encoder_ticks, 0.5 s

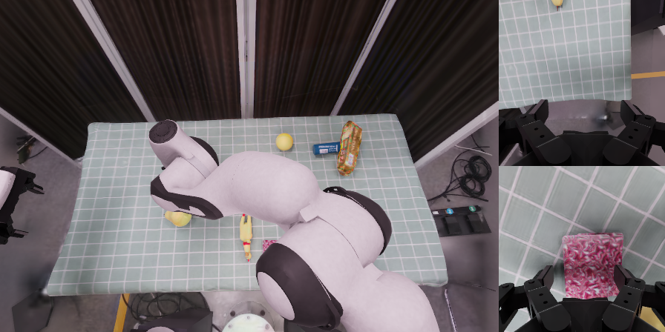R joints 26 49 21 -89 -22 133 69, 506 231 21, -1 0 -100, -85 -53 1, 72. L joints 12 -31 24 -144 13 115 74, 310 498 308, 1 1 -100, -100 2 -1, 85. Camera 193 8 889, 41 3 -91, 7 -100 0
2342,2609,2291,1039,1795,3563,2833,72,2186,1701,2318,414,2198,3360,2885,85

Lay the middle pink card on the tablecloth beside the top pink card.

2340,2603,2290,1023,1793,3573,2836,72,2186,1701,2318,414,2198,3360,2885,85
